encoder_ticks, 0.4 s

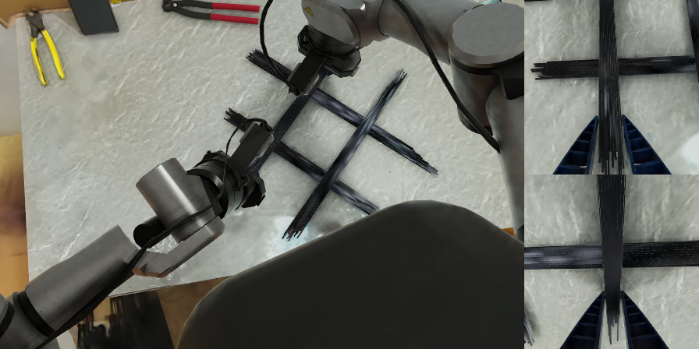R joints -71 -42 87 -44 88 -59 -11, 474 -284 21, 2 -4 -100, 85 52 0, 20. L joints -48 28 -69 -96 -145 -53 -110, 339 -59 23, 27 -43 -86, -85 -52 0, 29. Camera 144 -4 877, 20 -9 -97, -40 -92 0
1238,1572,3035,1548,3044,1376,1922,20,1505,2365,1258,961,404,1442,801,29

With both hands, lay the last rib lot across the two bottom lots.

1239,1575,3037,1549,3044,1380,1926,46,1507,2364,1258,963,404,1444,801,47
